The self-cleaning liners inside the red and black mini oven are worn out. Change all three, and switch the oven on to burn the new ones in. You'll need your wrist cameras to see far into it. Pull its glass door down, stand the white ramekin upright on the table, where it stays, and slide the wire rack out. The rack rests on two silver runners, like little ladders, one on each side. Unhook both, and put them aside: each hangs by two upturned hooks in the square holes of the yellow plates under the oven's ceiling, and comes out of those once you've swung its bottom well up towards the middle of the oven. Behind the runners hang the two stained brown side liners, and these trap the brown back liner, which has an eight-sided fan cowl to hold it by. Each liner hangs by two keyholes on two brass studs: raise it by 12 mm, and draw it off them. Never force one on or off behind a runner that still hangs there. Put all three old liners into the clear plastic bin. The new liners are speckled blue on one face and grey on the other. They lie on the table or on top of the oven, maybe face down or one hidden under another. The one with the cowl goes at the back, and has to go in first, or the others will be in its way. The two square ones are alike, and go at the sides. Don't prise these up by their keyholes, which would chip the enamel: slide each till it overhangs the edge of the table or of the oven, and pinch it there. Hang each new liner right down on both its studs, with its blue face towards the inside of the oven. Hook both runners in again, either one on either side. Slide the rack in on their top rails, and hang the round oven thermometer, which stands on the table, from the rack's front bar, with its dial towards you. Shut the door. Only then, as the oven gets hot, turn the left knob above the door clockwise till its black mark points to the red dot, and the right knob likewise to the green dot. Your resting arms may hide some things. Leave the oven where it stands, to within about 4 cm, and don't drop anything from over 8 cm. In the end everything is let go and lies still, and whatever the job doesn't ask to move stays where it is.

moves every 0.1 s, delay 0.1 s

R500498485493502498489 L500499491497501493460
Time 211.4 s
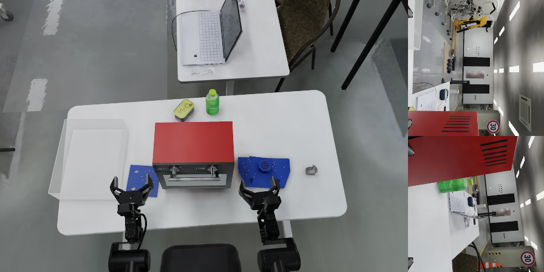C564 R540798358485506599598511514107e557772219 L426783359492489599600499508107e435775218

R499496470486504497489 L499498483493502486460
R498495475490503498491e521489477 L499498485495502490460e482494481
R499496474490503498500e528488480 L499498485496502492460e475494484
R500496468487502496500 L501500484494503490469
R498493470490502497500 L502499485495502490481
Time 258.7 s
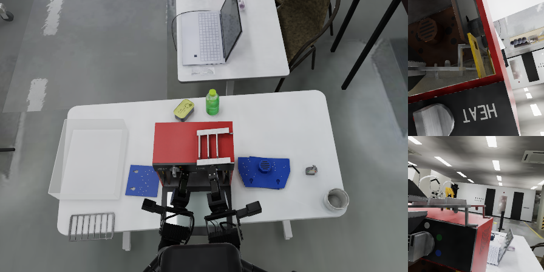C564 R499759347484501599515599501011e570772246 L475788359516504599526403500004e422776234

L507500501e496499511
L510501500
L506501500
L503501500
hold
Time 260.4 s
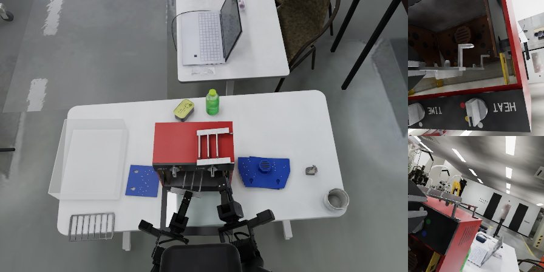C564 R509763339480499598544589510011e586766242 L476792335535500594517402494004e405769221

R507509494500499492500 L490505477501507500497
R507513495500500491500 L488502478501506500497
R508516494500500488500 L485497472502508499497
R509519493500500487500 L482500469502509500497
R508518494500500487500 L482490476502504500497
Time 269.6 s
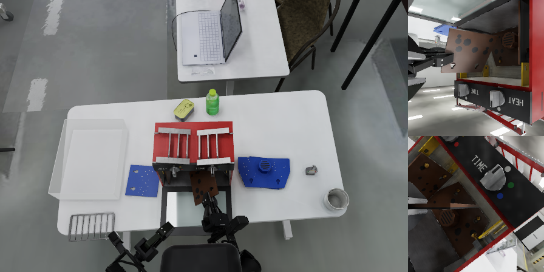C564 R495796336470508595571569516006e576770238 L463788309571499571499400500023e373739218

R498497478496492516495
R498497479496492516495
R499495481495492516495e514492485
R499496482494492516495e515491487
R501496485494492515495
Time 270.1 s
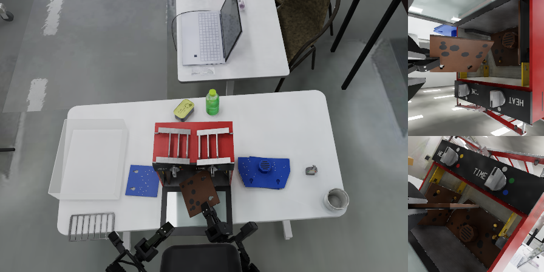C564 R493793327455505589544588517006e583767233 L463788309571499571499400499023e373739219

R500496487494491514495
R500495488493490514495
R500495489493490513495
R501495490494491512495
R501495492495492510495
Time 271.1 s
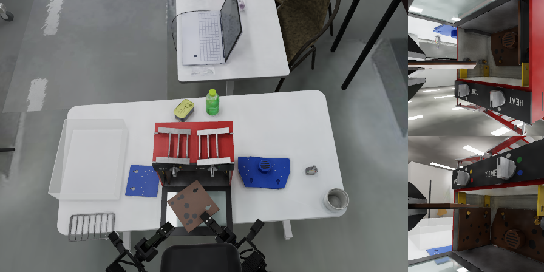C564 R491789317430500571501600501006e597757235 L463788309571499571499400499023e373740219

R502498500
hold
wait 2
L511500510
L521501521
L522499523
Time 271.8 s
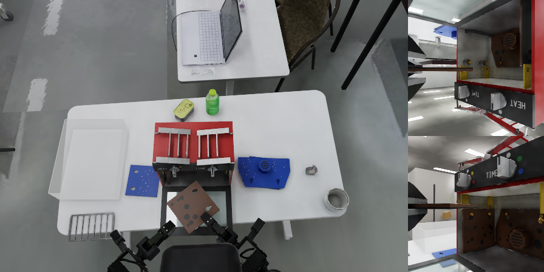C564 R492789317429499571500600501006e599756236 L466789311571500570499400500023e375742219

L516498518
L514499514
L508499508501500500476
L502499503501500500476
L499500500500500500486
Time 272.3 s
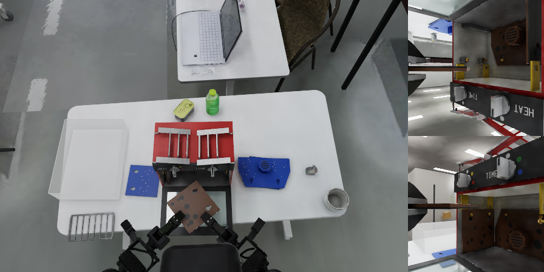C564 R492789317429499571500600501006e599756236 L473789319571498570499400499006e380750221

L500500500500500500495
L500500500500500500495
L499501500500500500495
R500500500500500500519 L499501500
R500500500500500500519 L500500500
R500501500500500500515
R500501500
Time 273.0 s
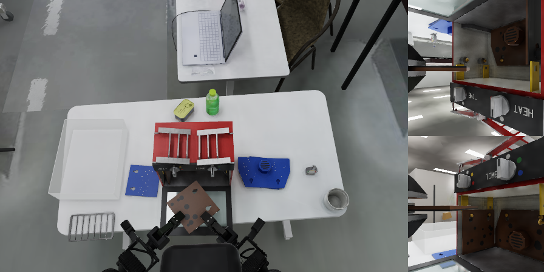C564 R492788317429498571499600502022e599756235 L472789319571499570499400499006e380751221

hold
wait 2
R510502491
R520502482
R526507492497501499540 L485500501500499500495
R526510507494501498540 L470500501500498500495
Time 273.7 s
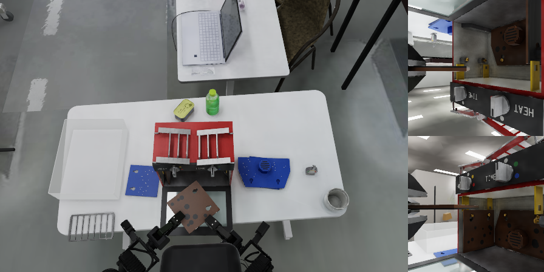C564 R498790313430500571499600499034e603752235 L471788319571498571498400499006e379749221

R525508516495501498540 L461500502500497501495
R516504512498501499522 L475501500
R518506515498501499511 L477500499499494501495
R523510519495501499500 L471497499498489501495
R529510525495502498500 L466498499497488501495
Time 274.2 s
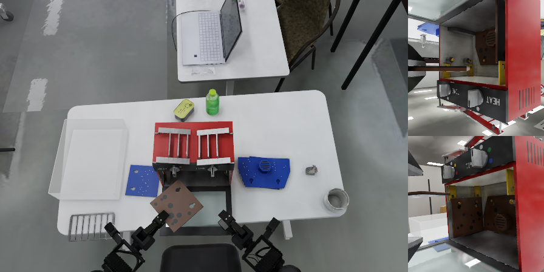C564 R506794319431507572500600491074e607747237 L457788319565499576500400499006e374741220

R528509525494502498500 L467498498497488501495e495484484
R528510525493503497500 L466498499498487501495e497486484
R528509525493503497500 L466498499498487501495
R527508525492503497500 L466499501497488501495
R528508527492504496500 L466499504497489501495
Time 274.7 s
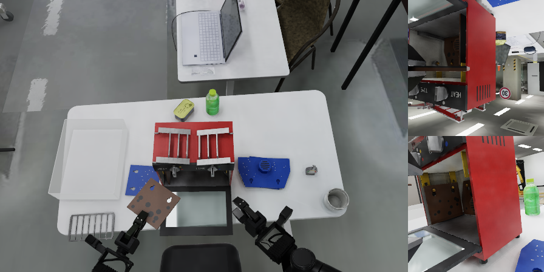C564 R521801332435521573504597475074e611742242 L438786319543504590501400504006e371733214

R526506526493504496500e502496505 L468499505498490501495
R524506524492504496500 L467500508498490501495e500493492
R523506523491505496500 L466501511497491501495e500495492
R521505522491504496500 L465502512497491501495
R521503523492505496500 L466503514497492501495
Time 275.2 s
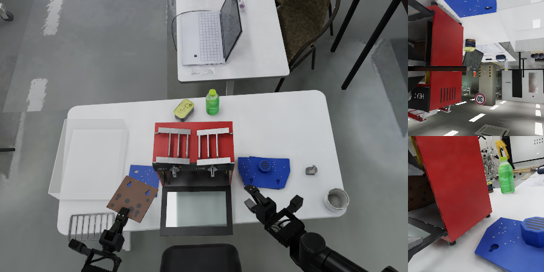C564 R531805343442537573508591460074e612741245 L423786323529509595501400509006e370729212

R519502522492505496500 L466505516497493501495
R518502521492505496500 L466504519497493502495
R511499516495503497500 L477503513498495502495
R510499514495504497500 L478501514499496501495
R511502515493505496500 L472504517498495500495
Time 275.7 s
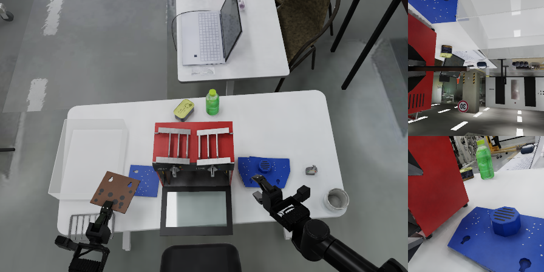C564 R540808351452553570512583445074e611740250 L407789329517515597501401515006e369728213

R512500518493505496500 L466503521498494501495e502506502
R508498514495504498500 L477501516499496501495e502506501
R508498514495504498500 L476501517498496501495
R510502514493505496500 L473504520497495501495
R511501517492506495500 L468503524497494502495
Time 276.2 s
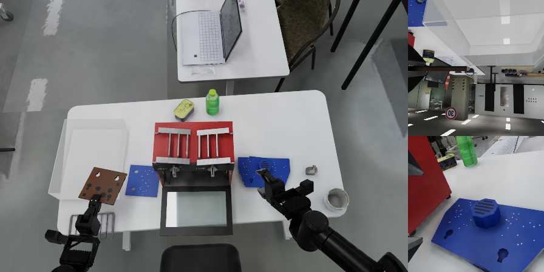C564 R545809358462565565513574434074e609742254 L393791338509520597500402520006e369730215

R505499512495504497500 L480501516498496501495
R504498512496504497500 L483503520498498501495
R507502511493505496500 L482508526495498501495
R507501514492506496500 L478506532495497501495e503513518
R506500514492506495500 L484505535495498501495e506517520
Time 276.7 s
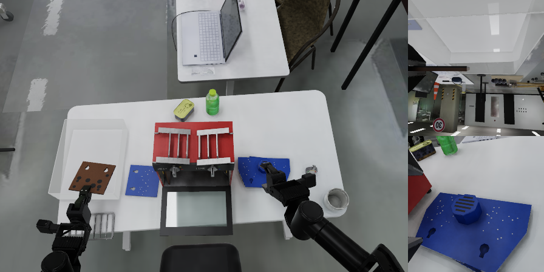C564 R549811362472575560512565425074e606745259 L384795347504528596500404528006e369732222

R504500513493506495500 L488508536494498500495
R503500513493506495500e485510517 L491506538494499500495
R501499510495503497500 L494502527
R499499509496503498500 L494502527497499501495
R503501508494505496500 L494510530494500501495
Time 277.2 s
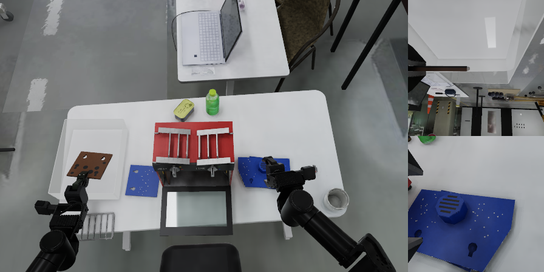C564 R552812367485585551510552415074e600748267 L378801362502540592500408540006e372740234

R502501510493506495500 L494508537494500500495
R500499509496504496500 L495503529496499500495
R500499509496504496500 L497509526498499500495
R502502507493505495500 L497519524497500500495
R500500509493505495500 L498522522496500500495
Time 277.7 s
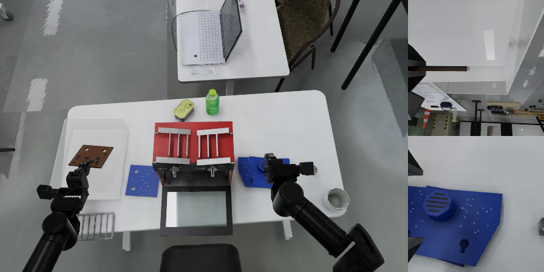C564 R554814369496591542507542410074e595749273 L376806374502547588500412547006e376746244

R498498508497504497500 L498511517
R498499507497504497500 L499511510
R500502504495504496500 L499514505499500500495
R499500506496503496500 L500515503
R499499505497503497500 L500511504
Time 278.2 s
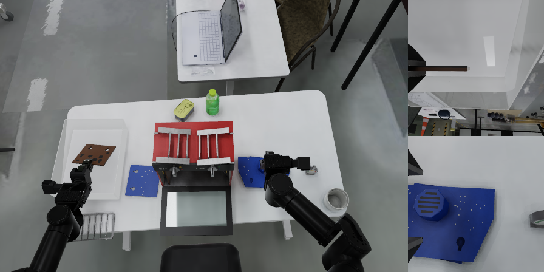C564 R555815372507594533502533405074e588750281 L375815379502551586500414551006e381750253

R499499504498502497500 L500509503
R499499504498502498500 L500507502
R499500503 L500506502
R500501505496504496500 L500503502
R501503505492506493500
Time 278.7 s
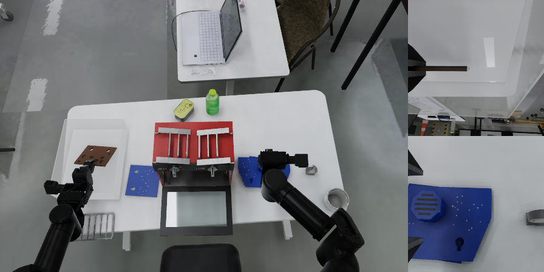C564 R556816373513596526499527404074e584749285 L375819380502551586500414551006e383751255

R497500508493505494500
R496497507498503497500
R497498504
hold
hold
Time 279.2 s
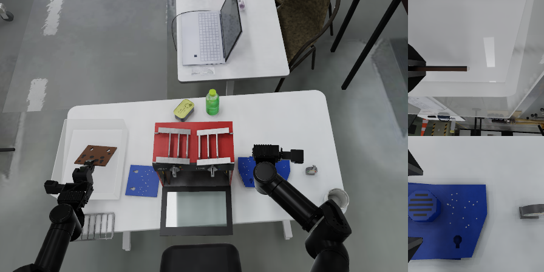C564 R556816374519596520495521402074e578748290 L375819380502551586500414551006e383751255

hold
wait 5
L500500500500500500521
L500500500500500500521
L500500500500500500516
hold
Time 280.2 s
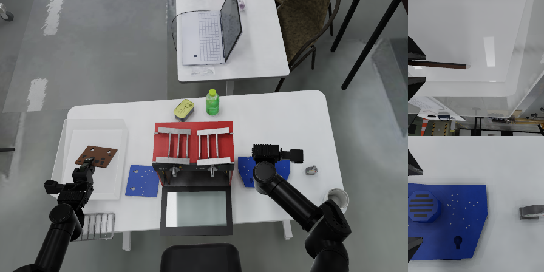C564 R555816375520596520495522403074e577748290 L375819380502550586500414550025e383751255

hold
hold
hold
L500492487
L499485474
L497478464
